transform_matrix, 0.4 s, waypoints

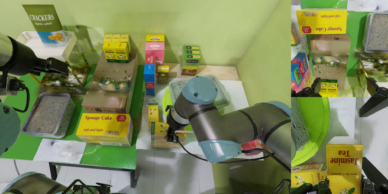R 287 -19 167, 1 17 -98, -100 5 0, 50. L 375 360 419, 45 0 -89, 0 100 0, 87. Camera 73 37 771, 53 6 -85, 5 -100 -4
right matrix: -0.047 -0.999 0.006 0.287 -0.984 0.047 0.172 -0.019 -0.173 0.003 -0.985 0.167; gripper: 0.050
left matrix: -0.894 0.000 0.448 0.375 0.001 1.000 0.002 0.360 -0.448 0.002 -0.894 0.419; gripper: 0.087

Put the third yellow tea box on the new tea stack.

right matrix: -0.050 -0.999 0.011 0.288 -0.983 0.052 0.174 -0.019 -0.174 -0.002 -0.985 0.165; gripper: 0.066
